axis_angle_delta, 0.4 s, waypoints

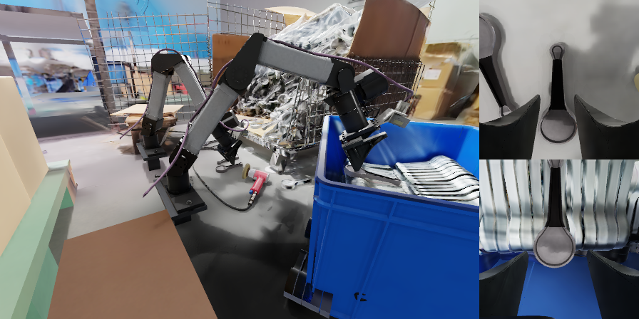R 448 -478 196, 30 -43 -85, -80 -60 2, 71. L 312 29 44, 58 1 -81, 0 -100 -1, 41. Camera -128 -780 438, 47 79 -39, 86 -51 0

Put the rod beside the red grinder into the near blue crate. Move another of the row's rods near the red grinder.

right position: -2.4 3.3 14.5; rotation: -0.75 -0.65 0.12 8.1; gripper: 7.1
left position: 1.7 10.1 5.5; rotation: 0.11 0.04 -0.99 7.8; gripper: 4.7
